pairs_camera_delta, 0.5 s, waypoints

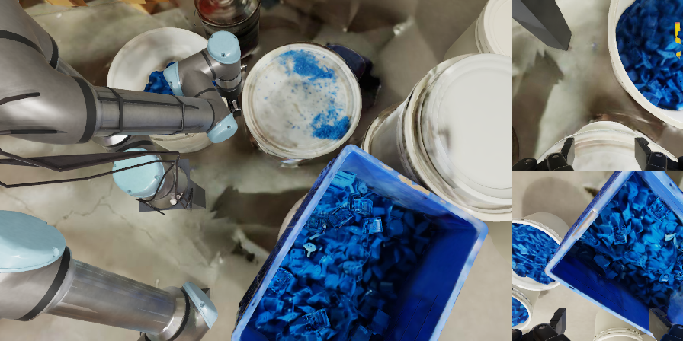R 120 431 429, 49 12 87, -11 -97 19, 87. L -83 -223 980, -2 22 97, -33 -92 20, 67. Camera 1434, 0 -19 -98

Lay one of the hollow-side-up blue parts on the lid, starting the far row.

L: position x=+108 y=+128 z=-160 rotation rx=-0.9 ry=-0.4 rz=+0.1 grip=-1
